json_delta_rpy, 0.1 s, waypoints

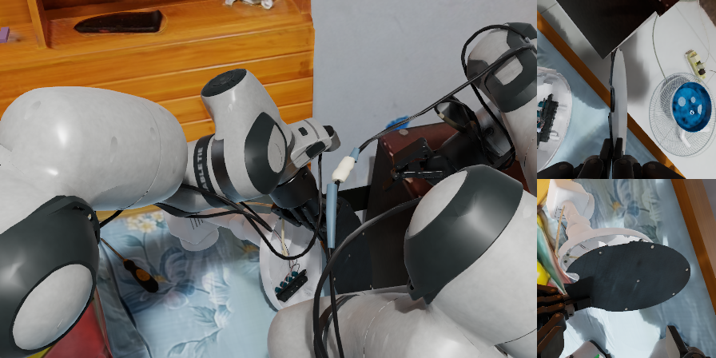R 226 -395 206, 18 62 -77, -37 -68 -63, 89. L 259 -268 148, -12 -43 -90, -69 -62 39, 7. Camera -353 52 915, 69 -25 -68, -34 -94 0

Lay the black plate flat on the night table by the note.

{"right": {"position": {"x": -10.2, "y": -42.6, "z": 49.6}, "rotation": {"roll": -13.9, "pitch": -2.5, "yaw": 1.8}}, "left": {"position": {"x": 3.5, "y": -36.7, "z": 22.4}, "rotation": {"roll": -9.8, "pitch": 7.4, "yaw": 6.6}, "grip": 0.00}}
